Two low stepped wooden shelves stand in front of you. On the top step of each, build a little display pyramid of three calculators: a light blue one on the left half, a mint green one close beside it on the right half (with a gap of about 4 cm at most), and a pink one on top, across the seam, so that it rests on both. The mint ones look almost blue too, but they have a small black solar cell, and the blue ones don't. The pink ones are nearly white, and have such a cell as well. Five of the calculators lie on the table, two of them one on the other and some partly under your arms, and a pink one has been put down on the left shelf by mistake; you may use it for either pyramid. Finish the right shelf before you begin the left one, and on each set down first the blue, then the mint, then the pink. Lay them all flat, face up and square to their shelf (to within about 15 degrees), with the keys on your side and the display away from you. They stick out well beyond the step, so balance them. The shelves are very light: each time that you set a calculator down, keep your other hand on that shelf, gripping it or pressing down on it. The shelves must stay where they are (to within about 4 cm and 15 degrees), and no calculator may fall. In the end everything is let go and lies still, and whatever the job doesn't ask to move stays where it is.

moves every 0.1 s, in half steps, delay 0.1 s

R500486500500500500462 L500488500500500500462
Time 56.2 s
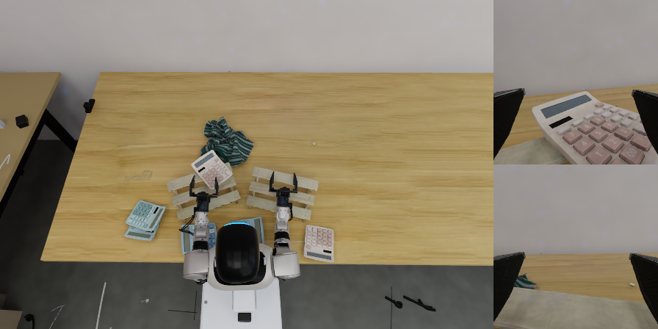C559 R537754396506463593600502495084e532765309 L454749387506464593599512499084e452767299

R500472500499500498462 L499476498500500500462
R495466498503498492475 L499468492499504498475
R489470496504498485493 L496472486498506496493
R477490493507496471500 L490496467497514493500
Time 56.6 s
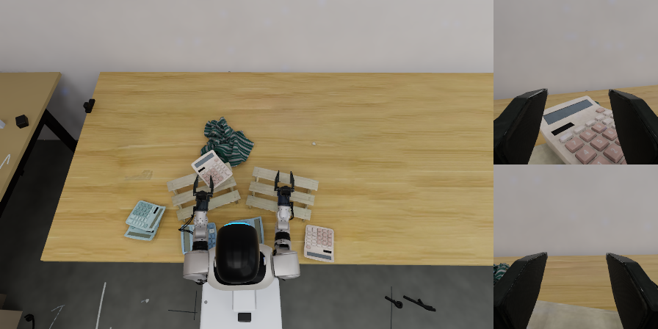C559 R537750395505462592600500494047e532766308 L454745387506464593599512498047e452767297

R471504489509496461500 L485518450497520488500
R466514487510494454500 L476532436495524485500
R463518486512492453500 L475530432498524481500
R472508490510494467500 L480514454501516487500
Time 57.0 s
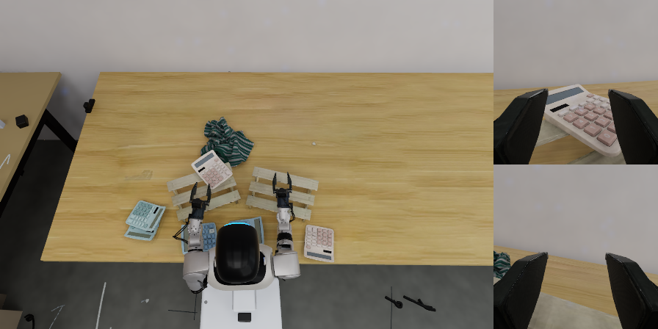C559 R532752393493458591597475496046e535765309 L452751377517469594599503484047e449767289

R474510490510494467500 L481514456498514486500
R474512490511496465500 L478526451491518484500
R468516488511494456500 L471534438486520482500
R465518485512492453500 L471528438487520480500
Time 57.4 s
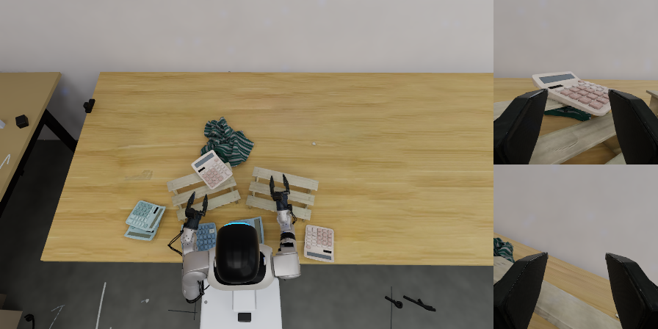C559 R528755391482456588590456497046e538764310 L449756368524472593596493473047e446765281

R466518482512492453500 L470524441484518479500
R466518482512492453500 L471526443480518478500
R468516481513490455500 L470524447478516479500
R471516478515490454500 L471524449476516480500
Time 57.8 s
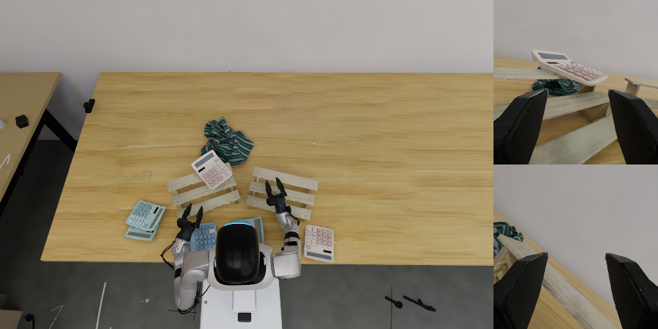C559 R522758388465458583574433497046e541763311 L445762358532480593590477464047e442760273

R475514474516488456500 L471520454474514481500
R476512469516488456500 L471518454474512481500
R478512466517486458500 L471518458472510482500
R480510463517486458500 L471516458472510482500
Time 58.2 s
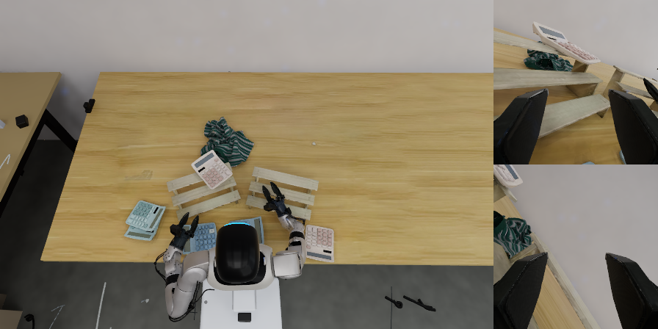C559 R517761384449461577557418496046e545762310 L442765351538489592584463461047e438755268

R485510461517484460500 L472514462470510482500
R486506458517484460500 L471514463469508483500
R489506455518482462500 L471512464469508483500
R489502450518480462500 L472510466467508484500
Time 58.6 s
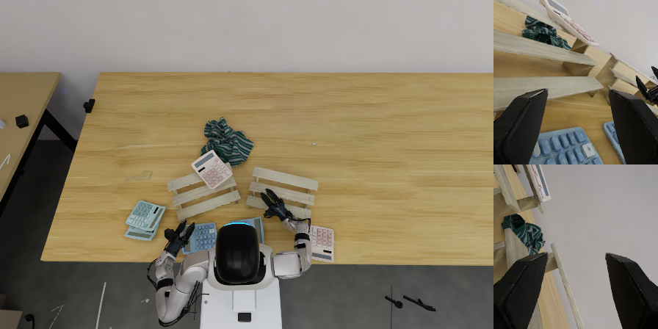C559 R513763375431470566533406492046e551760307 L438769344545504589576446464047e432748264

R492502447519478463500 L470510467467506484500
R493498444518476466500 L469510468467506484500
R496498441518476466500 L469510468468504486500
R498496440516474467500 L469510470466504487500
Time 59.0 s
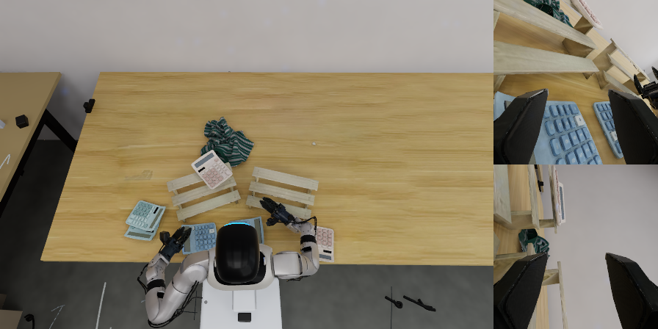C559 R512764367418480554515402487046e555758303 L436771339551515585569434470047e428743263

R500494435517472469500 L469510470466504487500
R502492434518472470500 L469508470468504486500
R504492430518470470500 L469508468468504486500
R504490430516470471500 L469508468466504487500
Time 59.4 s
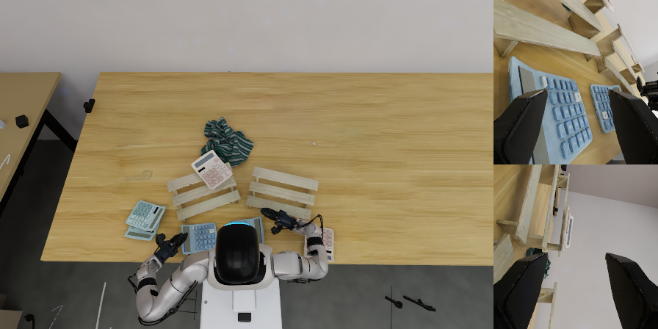C559 R511765354407493537499402479046e562754299 L433774334557527577561423481047e423737265

R505490432516470471500 L467508471466504487500
R506490439516474476500 L469506474470502487500
R508490457514482481500 L474504481478500490500
R508490468511486484500 L479504483482500493500
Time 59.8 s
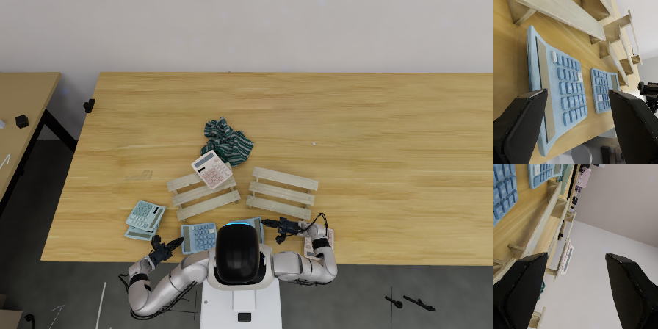C559 R511764341402508517487406469046e567748296 L430776329564537568553416495047e419732269

R508490474510488487500 L481502486484500494500
R509492476508490488500 L481500486485500496500
R509494481507492490500 L481500491488500497500
R509494485507494490500 L483500492490500498500
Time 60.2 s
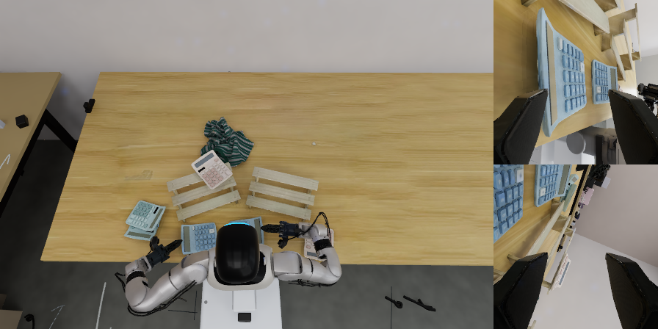C559 R511764336401513510484408465046e569745294 L429777327567539563550414501047e417731271

R508494492506496493500 L484500494493498499500
R508494492506498493500 L483500492493498499500
R509494492506498493500 L483500492491500500500
R511496491505496491500e514474496 L482500493491500500500
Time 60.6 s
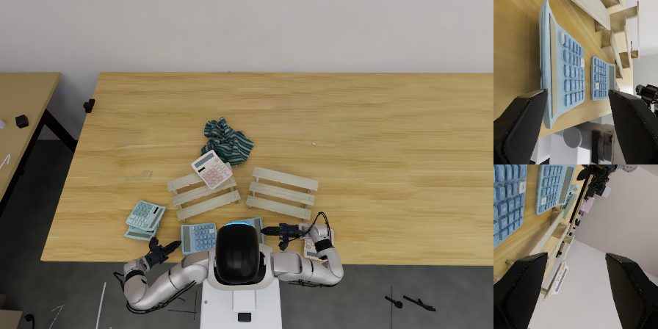C559 R511764333402517506482409462046e570743294 L428778326569540561548412504047e416730272

R509494496506498493500e511476500 L484500494494498501500
R507496501 L486500497
R502492505 L487498499
R505496507 L487498499
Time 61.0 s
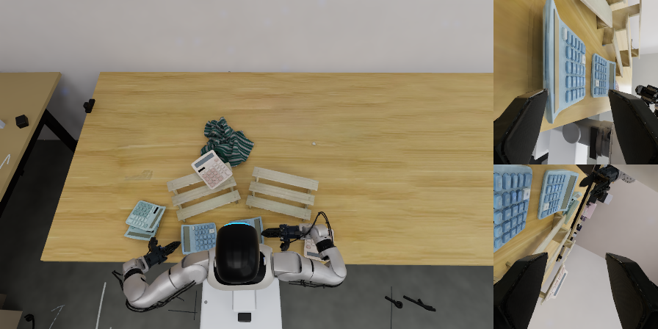C559 R511764331402520504480411460046e571741293 L428778325569541559547412506047e416730273

R505496507 L487496499
R505494507 L489496500
R505496507 L492496501
R505498507 L496498502
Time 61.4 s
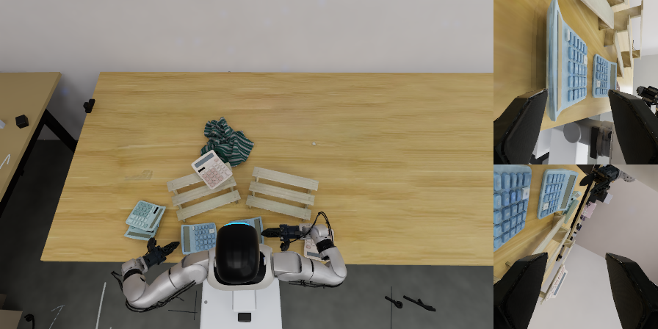C559 R512763332402520504480411460046e571741293 L427778325568542560548412507047e416729273

R504498505
hold
hold
hold
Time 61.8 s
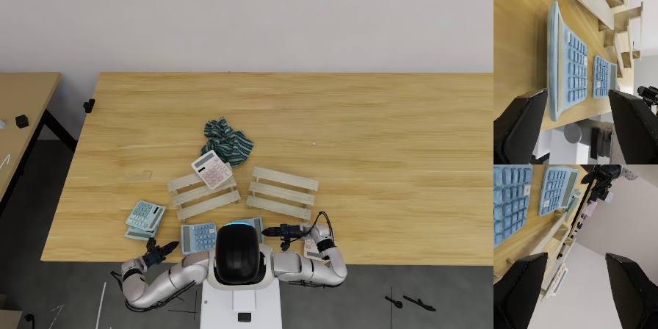C559 R512763332402520505480411459046e571740293 L426778325568542560548412507047e416730273

hold
L502508504
L504516505
L511534510
L516550511
L518552512498498501500
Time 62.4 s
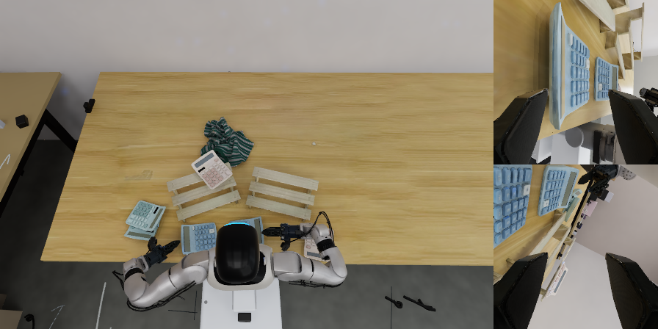C559 R512763332402520505480411459046e571740293 L428781328568541561547412506047e416733274

L519550509
L522538510
L524528516
L527518517
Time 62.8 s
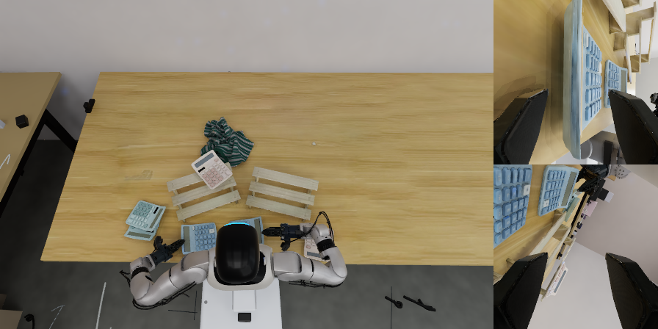C559 R512763332402520505480411459046e571740293 L430788330567542562548413508047e417738276

L528512518
L527506517
L523502514
L523502512
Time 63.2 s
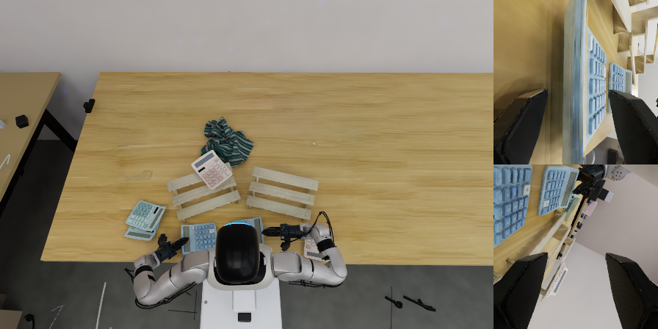C559 R512763332402520505480411460046e571740293 L434789333567543561549413508047e418741277

L517502508
L517504508
L517504508
L520504511
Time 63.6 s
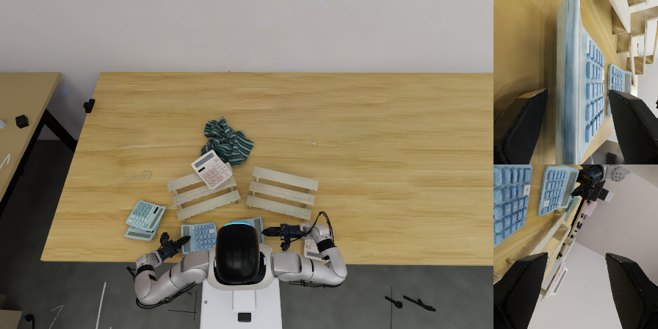C559 R512763332402520505480411460046e571740293 L435790335567542561549413507046e418741277

L516504506
L512504501
L508504499
L508504499
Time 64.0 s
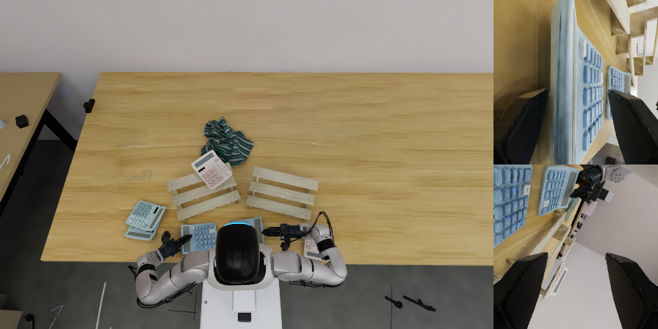C559 R512763332402520505480411460046e571740293 L436790336567542561548413507046e419742277

L508504499
L508504499
L508504499
L505504498
L504502498
hold
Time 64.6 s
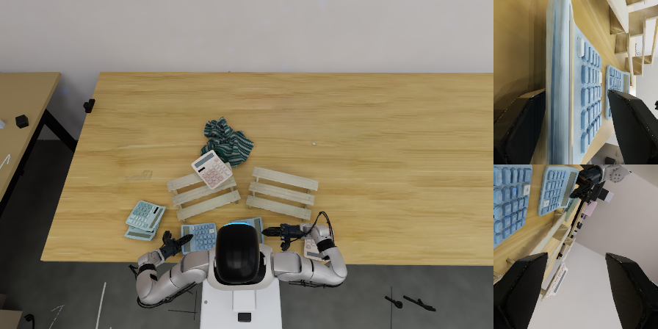C559 R512763332402520505480411460046e571740293 L437790336568541561548412506046e419742277

hold
hold
L499502498500500500460
L499502498500500500460
L499494503504500498468
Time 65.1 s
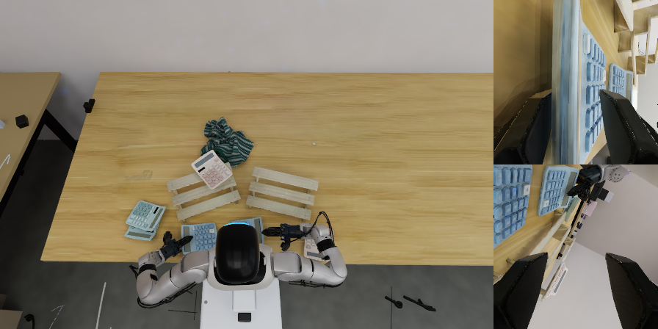C559 R512763332402520505480411460046e571740293 L438791335568543560548413509018e419742277

L496494506504500500484
L498494505504500500484
L498494505504500500484
L498476505
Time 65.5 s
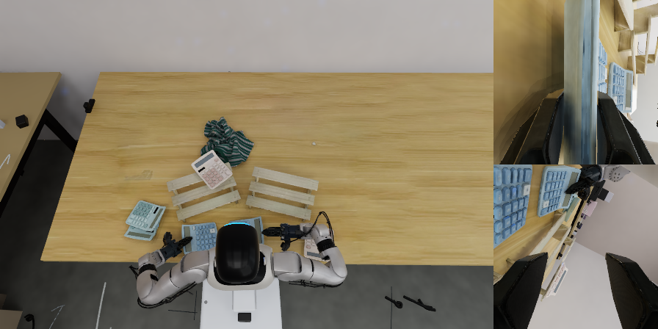C559 R512763332402520505480411460046e571740293 L437791335567543560548413508018e419742277

L499460503
L507440506504502498490
L514430511505504498490
L535432524513518499490
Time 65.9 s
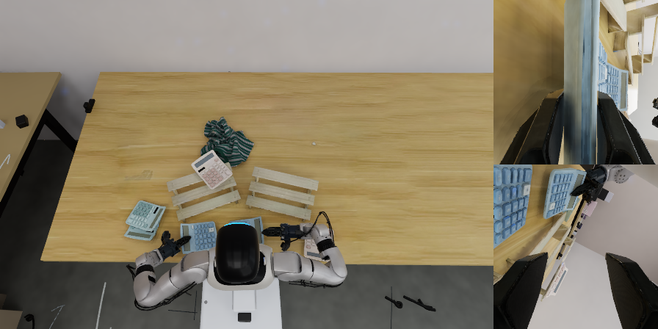C559 R512763332402520505480411460046e571740293 L437784335567543560549413507018e418739276

L551438532519528498490
L565450533522536499490
L570456526519538498490
L572464521517540499490
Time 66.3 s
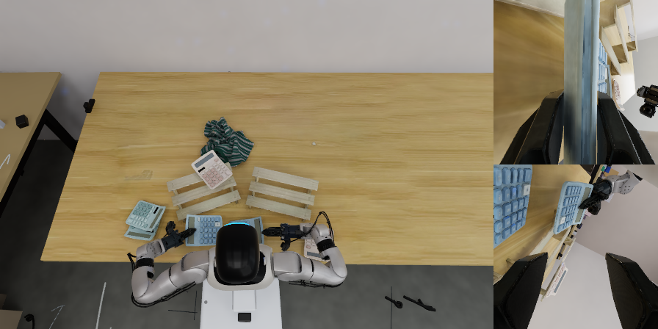C559 R512763332402520505480411460046e571740293 L447774341578536551549414487018e416738280

L571468517518542501490
L569472513517542499490
L570472511517542499490
L569474509515542500490
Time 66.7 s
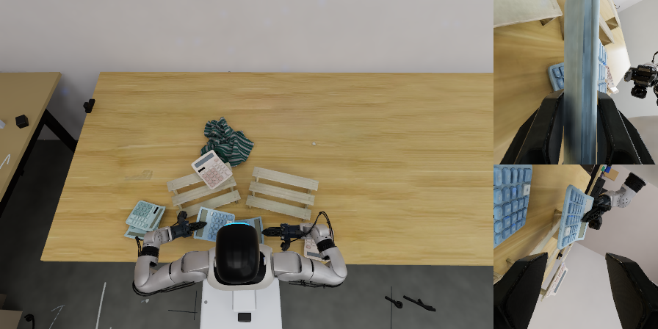C559 R512763332402520505480411460046e571740293 L457768344587532537544417467018e415739288

L571476508516542497490
L570480506514540498490
L563484503513536499490
L546490500508528499490
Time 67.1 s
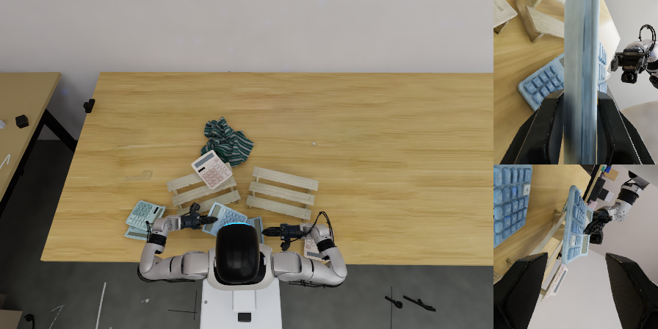C559 R512763332402520505480411460046e571740293 L470763347595527517532422447018e416742299

L537492499508524499490
L531492502506520499490
L530492504506518499490
L526492504506516499490
